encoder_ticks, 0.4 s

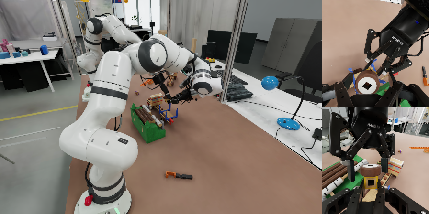R joints 50 37 -32 -97 71 87 -140, 447 -91 182, -56 65 -52, 75 67 3, 32. L joints -53 23 -2 -111 18 166 -59, 438 -82 205, 36 -40 -84, -25 -91 33, 84. Camera 53 -936 716, 30 79 -53, 93 -36 0
2615,2464,1680,944,2850,3036,461,32,1449,2314,2024,785,2251,3936,1378,84

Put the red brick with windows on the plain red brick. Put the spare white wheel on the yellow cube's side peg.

2602,2481,1679,954,2850,3034,462,0,1470,2259,1996,752,2226,3895,1409,83
